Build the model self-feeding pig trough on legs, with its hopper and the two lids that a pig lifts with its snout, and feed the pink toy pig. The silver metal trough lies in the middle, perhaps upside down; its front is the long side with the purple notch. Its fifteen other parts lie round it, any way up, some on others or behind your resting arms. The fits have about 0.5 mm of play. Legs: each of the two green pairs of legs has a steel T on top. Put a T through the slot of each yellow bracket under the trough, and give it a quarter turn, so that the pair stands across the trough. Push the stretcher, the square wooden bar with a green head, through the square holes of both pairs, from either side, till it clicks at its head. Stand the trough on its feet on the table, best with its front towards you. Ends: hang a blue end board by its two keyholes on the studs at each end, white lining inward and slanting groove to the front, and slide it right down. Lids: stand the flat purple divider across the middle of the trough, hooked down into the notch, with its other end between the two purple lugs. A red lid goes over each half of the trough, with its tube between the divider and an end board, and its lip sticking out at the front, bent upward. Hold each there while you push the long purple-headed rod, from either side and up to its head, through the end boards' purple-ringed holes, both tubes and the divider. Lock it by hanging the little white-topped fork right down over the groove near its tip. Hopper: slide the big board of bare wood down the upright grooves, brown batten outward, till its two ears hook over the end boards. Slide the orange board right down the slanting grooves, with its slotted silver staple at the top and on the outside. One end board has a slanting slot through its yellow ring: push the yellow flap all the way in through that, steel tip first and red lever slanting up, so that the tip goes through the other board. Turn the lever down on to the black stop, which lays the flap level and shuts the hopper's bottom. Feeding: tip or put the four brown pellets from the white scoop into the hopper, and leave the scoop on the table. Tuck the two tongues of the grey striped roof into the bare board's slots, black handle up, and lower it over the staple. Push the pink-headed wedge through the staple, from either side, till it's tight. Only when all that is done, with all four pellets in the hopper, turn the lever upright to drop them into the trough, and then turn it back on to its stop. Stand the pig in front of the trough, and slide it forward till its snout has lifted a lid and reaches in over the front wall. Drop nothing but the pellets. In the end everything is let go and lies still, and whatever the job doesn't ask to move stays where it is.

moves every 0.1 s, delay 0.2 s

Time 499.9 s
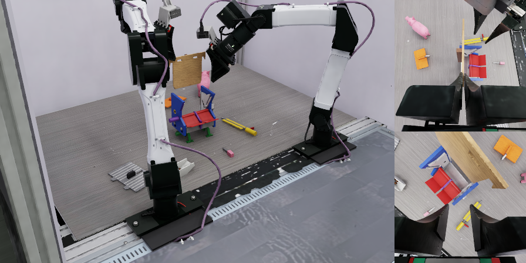C530 R514634571432572515519498598038 L484617570576550543549499413004

L499501501
L499501501
L499501501
hold
L499503503501500500497
